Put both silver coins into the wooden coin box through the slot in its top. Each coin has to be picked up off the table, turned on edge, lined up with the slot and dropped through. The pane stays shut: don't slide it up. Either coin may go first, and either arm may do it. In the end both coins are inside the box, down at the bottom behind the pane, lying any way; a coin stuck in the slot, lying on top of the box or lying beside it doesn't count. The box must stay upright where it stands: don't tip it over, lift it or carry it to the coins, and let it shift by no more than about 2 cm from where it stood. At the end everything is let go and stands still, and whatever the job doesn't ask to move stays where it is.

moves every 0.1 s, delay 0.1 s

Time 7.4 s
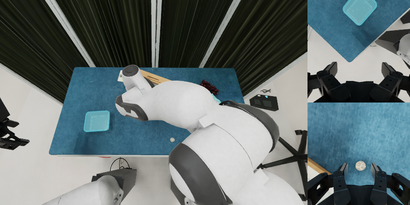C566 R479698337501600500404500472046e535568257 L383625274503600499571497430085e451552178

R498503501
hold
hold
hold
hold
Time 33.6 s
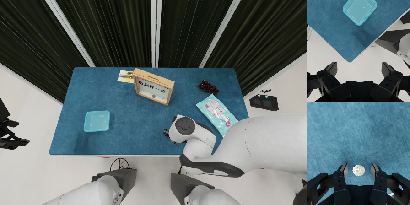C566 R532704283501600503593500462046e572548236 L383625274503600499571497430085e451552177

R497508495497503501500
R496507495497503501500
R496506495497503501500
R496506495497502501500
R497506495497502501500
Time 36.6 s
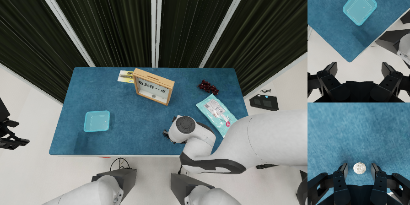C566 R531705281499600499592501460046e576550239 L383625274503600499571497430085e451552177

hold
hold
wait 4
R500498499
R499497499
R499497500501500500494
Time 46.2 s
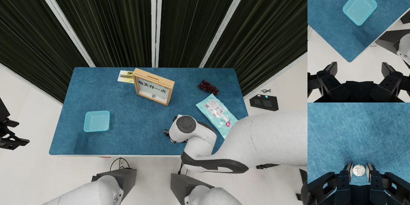C566 R532705282500600500592500460028e577550239 L383625274503600499571497430085e451552177

R501501497
R501501497500500500472
R501501497500500500472
R501501496500500500475
R502502496500500500476
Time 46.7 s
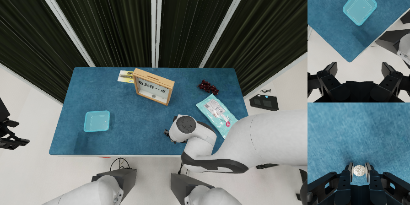C566 R532705282500600500592500460024e577550239 L383625274503600499571497430085e451552177

R502502496500500500476
R502502496500500500476
R502502496
R502502496
R502502496
R502502496
R502502496
R502502496
R502502496
R502502496
R502502496
R502502496
R502502496
R502502496
R501490497
R501478498
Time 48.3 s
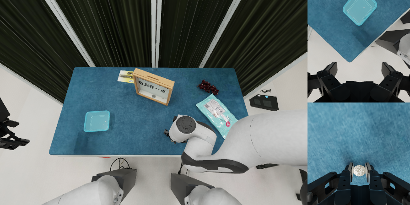C566 R531705282500600501592501460024e577549237 L383625274503600499571497430085e451552177

R501461501508500497490
R506449505516499492490e517481433
R509443507523499487490e531486430
R508436510528500485490e542492430
R503428519533501484490e546497432
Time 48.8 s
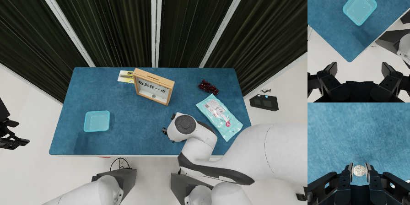C566 R528694284502600508592501462024e581546226 L383625274503600499571497430085e451552177

R498420527537502484490e547500436
R499431526531503489490e541502448
R497433529531503490490e530503457
R496440527528502491490
R492448526526501490490
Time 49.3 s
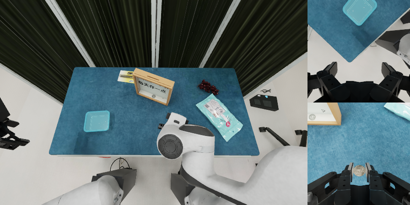C566 R526671294517589543592501461024e589546212 L383625274503600499571497430085e451552177

R489453526525501489490
R486458529525501488490
R484461531525501487490
R482465534525500487490
R479469536524500486490
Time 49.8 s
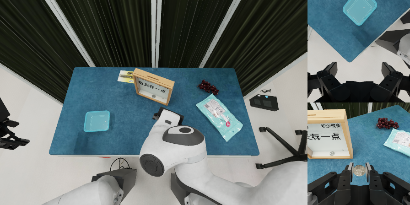C566 R521650306527567569592504460024e587545208 L383625274503600499571497430085e451552177

R476473538524500486490
R474476539524501485490
R472482539523501486490
R472486538522500486490
R476495531517500488490
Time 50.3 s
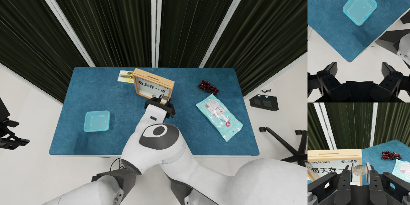C566 R514635320535539585592504460024e572542212 L383625274503600499571497430085e451552177

R476498532517500488490
R476499534517501488490
R478502530515500489490
R475506533516500489490
R474510533516500489490
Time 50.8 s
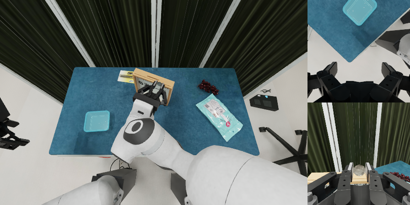C566 R507628333539515591592504460024e555543217 L383625274503600499571497430085e451552177

R476513531515501489490
R477522528510501491490
R480529524505500493490
R484531520501500494490
R489530517500500495490
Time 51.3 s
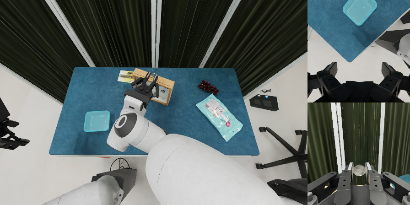C566 R501628342540501592592503460024e540547221 L383625274503600499571497430085e451552177

R493529515499500496490
R497527511498500497490
R499528508497500497490e484510513
R500530505496500497490
R500532504496500497490
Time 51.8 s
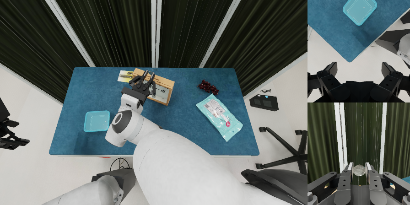C566 R498630345540498592592503460024e534550224 L383625274503600499571497430085e451552177

R500533503497500497490
R499533502497499497490
R499530501497499497490
R500528501497499497490
R500525501496500497490
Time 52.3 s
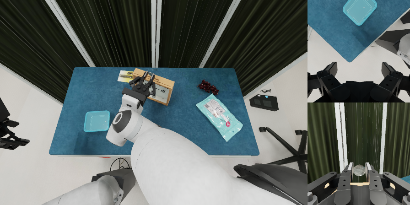C566 R498633346540498592592503460024e532551225 L383625274503600499571497430085e451552177

R501523501496500498490
R501523501496500498490
R501524500496500497490
R501522500496500498490
R501517500497500498490
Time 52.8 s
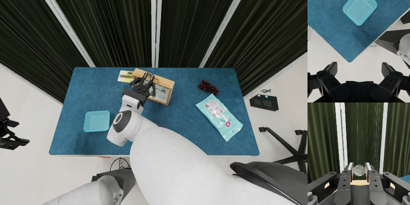C566 R498637346540499592592501460024e531552226 L383625274503600499571497430085e451552177

R500509500
R500502500
R499498500
R500497500
R501498499
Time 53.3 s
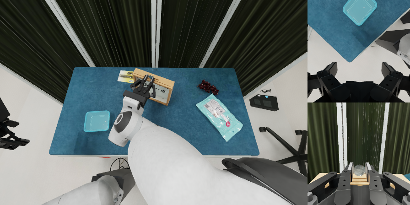C566 R498639347540500592592499460024e529553227 L383625274503600499571497430085e451552177

R502499499
R502499498
R502499498
R504501503
R505502507
R505502507
R504503509
R502504509
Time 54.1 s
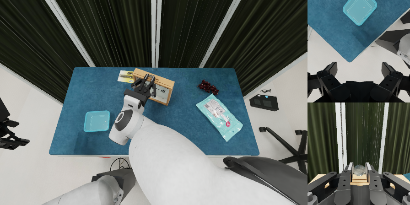C566 R499640348540501591591499460024e529553228 L383625274503600499571497430085e451552177

R501506510
R500505508
R499507508
R499508508
R498508507
